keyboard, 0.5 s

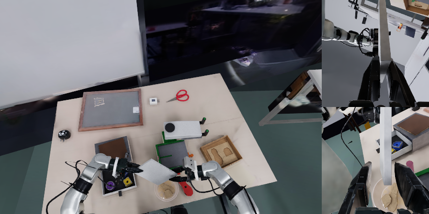R 55 852 150, -94 32 -7, 5 36 93, 33. L -78 826 170, 98 17 -12, 5 36 93, 8. Camera 1067, 1 87 50, 100 -1 0

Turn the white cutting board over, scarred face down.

R> d45 r10 w5 i4 e7 j2 L> d1 f2 w1 k2 q2 l1 x8
